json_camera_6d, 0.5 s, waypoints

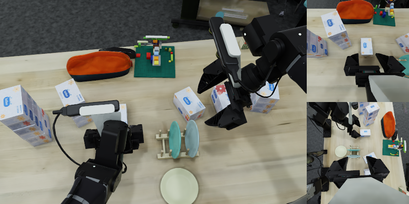R 129 7 619, -65 44 62, -12 -86 50, 85. L -118 82 760, -8 -33 94, 99 -9 6, 83. Camera 768, 0 -49 -87
{"right": {"position": [0.129, 0.007, 0.619], "rotation": [-0.751, -0.251, -0.611, -0.116, -0.861, 0.496], "gripper": 0.085}, "left": {"position": [-0.118, 0.082, 0.760], "rotation": [-0.069, -0.939, -0.336, 0.994, -0.093, 0.057], "gripper": 0.083}}

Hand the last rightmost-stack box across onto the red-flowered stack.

{"right": {"position": [0.129, 0.007, 0.619], "rotation": [-0.751, -0.251, -0.610, -0.116, -0.860, 0.497], "gripper": 0.084}, "left": {"position": [-0.117, 0.081, 0.813], "rotation": [-0.075, -0.942, -0.328, 0.993, -0.100, 0.061], "gripper": 0.084}}
